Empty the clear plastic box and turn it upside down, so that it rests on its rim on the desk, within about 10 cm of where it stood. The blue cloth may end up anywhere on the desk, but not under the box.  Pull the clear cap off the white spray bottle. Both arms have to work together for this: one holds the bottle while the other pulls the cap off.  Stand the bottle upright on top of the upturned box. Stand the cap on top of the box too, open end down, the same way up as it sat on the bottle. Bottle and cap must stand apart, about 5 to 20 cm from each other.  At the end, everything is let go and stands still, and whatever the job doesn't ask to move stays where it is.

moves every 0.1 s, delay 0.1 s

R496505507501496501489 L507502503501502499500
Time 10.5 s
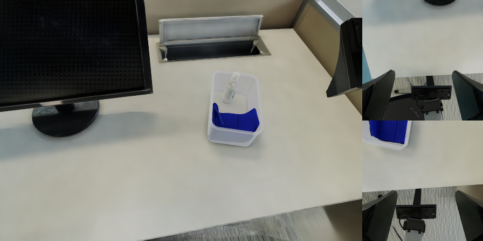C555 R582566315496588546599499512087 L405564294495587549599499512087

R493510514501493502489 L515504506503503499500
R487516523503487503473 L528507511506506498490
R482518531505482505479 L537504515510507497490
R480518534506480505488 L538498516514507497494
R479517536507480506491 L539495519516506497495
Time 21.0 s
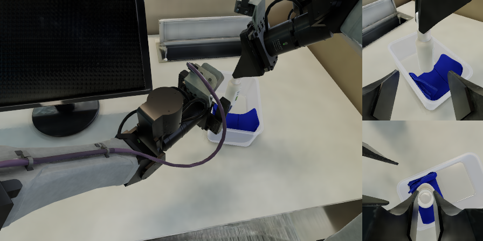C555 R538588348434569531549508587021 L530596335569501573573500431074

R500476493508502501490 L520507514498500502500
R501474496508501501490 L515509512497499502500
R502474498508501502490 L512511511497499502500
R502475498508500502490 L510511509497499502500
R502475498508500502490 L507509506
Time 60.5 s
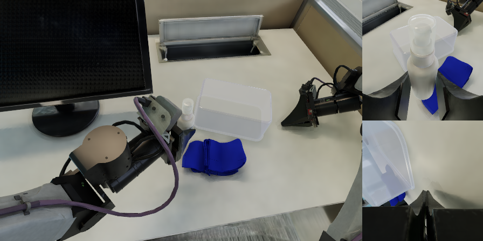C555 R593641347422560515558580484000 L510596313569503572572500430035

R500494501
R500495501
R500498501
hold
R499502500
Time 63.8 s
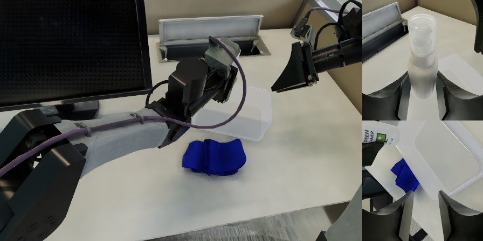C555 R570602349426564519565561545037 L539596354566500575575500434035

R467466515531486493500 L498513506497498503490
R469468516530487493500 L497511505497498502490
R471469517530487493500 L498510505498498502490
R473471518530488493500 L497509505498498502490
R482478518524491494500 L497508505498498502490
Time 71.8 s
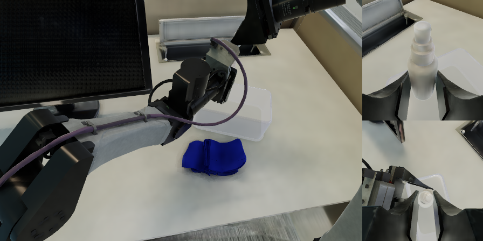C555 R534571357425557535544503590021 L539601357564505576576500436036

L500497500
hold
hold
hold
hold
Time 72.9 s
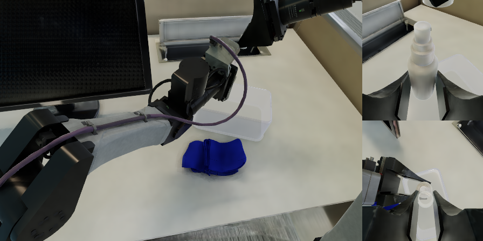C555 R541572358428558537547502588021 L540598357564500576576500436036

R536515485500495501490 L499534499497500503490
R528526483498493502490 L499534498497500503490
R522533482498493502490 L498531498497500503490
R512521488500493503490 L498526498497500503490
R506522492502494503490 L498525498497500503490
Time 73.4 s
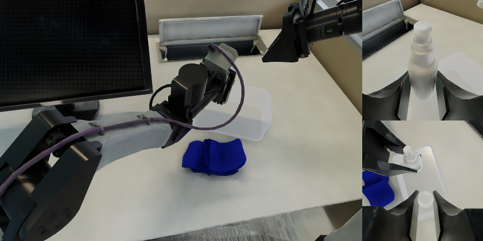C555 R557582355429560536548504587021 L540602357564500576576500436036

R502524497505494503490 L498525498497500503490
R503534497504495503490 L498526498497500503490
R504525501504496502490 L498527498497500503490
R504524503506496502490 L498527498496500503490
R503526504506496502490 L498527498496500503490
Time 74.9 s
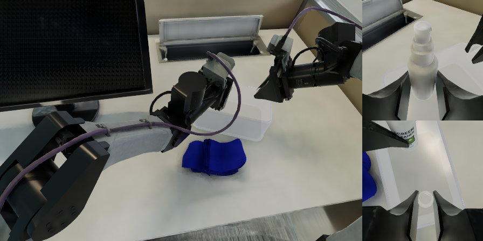C555 R561611353428559537546501589021 L539608357564502576576500436036

R498518499498497503490
R498519498498497503490
R498518498498497503490
R497517497497497503490
R497515498497497503490
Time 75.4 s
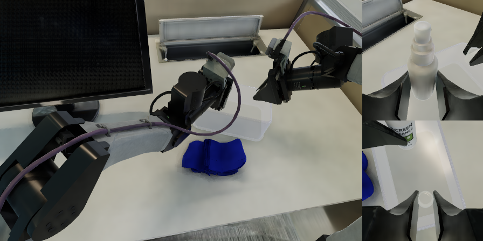C555 R561613353428558538546499589021 L539608357564502576576500436036

R498514498497497503490
R497514497497497503490
R497514497497497504490
R498513497497497503490
R499509497498498502490
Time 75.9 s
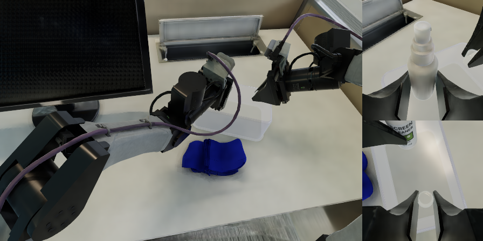C555 R560615353427558536545500589021 L539608357564502576576500436036

R499504498
R499500498
hold
hold
hold
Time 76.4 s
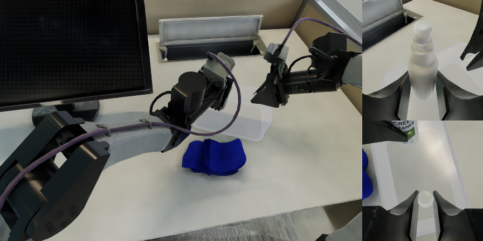C555 R560616353425557535543501590021 L539608357564502576576500436036

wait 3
R500501499499500500522 L499501500499500500534
R500501499499500500522 L500501500499500500534
R500500499499500500519 L500501500499500500530
L501495501
L501492502
L501492501
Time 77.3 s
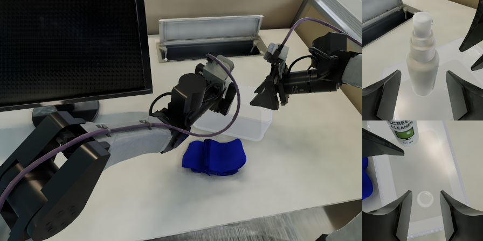C555 R560616353425557535543501590041 L539610356564505576576500436068

L501492501
R502494499 L500484500
R504488498 L499476499
R509472496 L492467490
R514455496 L485456482
R517450495 L479452476503500498500
R516455490 L479452476504500496500
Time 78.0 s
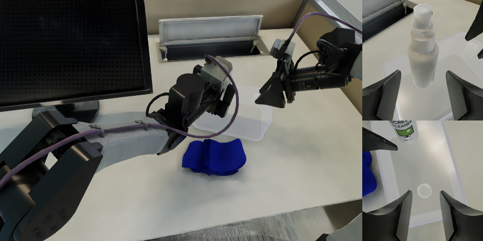C555 R564611352426558534544504590041 L536609353564508576576500436068

R512464486 L482462479504500496500
R508468486 L485473483504500497500
R506467489503499500500 L488476486505500496500
R503470492504499500500 L492473491505500495500
R502472494505499500500 L493467493507500494500
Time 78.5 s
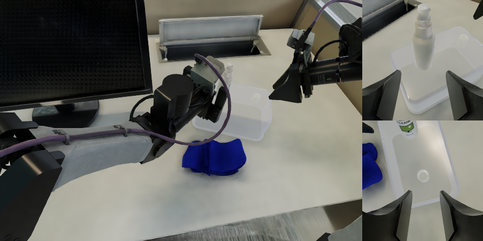C555 R570605350426558533545506589041 L530606346564512576576500436068

R501473495505499500500 L494463494507500494500
R502472496506499500500 L493463492507500494500
R503472496506499500500 L493464492507500494500
R503472496506499499500 L493466492507500494500
R502473496506499499500 L494467493507500494500
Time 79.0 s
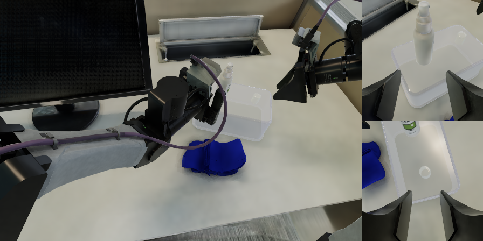C555 R571603349425558533544507589041 L528605343564511576576500436068

R500475497506499499500 L496468495507500494500
R499477497505499500500 L497468497507500494500
R499477498506500500500 L498469498507500494500
R499477499506500500500 L498470498506500495500
R499477499506500499500 L498470498506500495500
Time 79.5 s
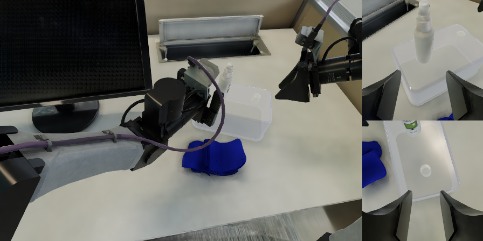C555 R572602348425558532544507590041 L527604342564511576576500436068

R499480499505500499500 L498470498506500495500
R499486500503500500500 L499473498506500495500
R499495500 L500482499504500496500
L500494500
R500504500 L499503500
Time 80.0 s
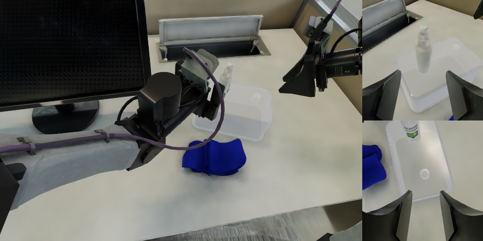C555 R571596348425556535544501590041 L526595342564503576576500436068

R500504500 L500506500
R500503500 L500505500
R500503500 L501503500
R500503500 L500503500
R500503500 L500503500
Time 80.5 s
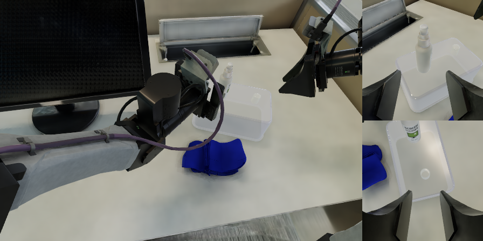C555 R571596348425556535544502590041 L526596342564503576576500436068

R500503500 L500503501
R500503500 L500503500
R500503500 L500503500
R500503500 L500503500
R500503500 L500503500
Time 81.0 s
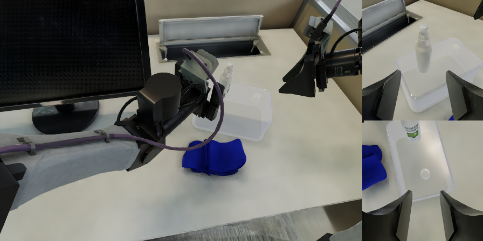C555 R571596348425556535544502590041 L526596342564503576576500436068

R500503500 L500503500
R500503500 L500503500
R500503500 L500503500
R500503500 L500503500
R500503500 L500503500
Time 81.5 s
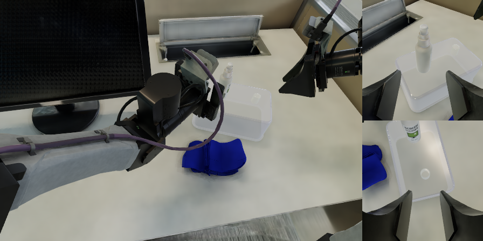C555 R571596348425556535544502590041 L526596342564503576576500436068

R500503500 L500502500
R500503500 L500502500
R500503500 L500502500
R500503500 L500502500
done
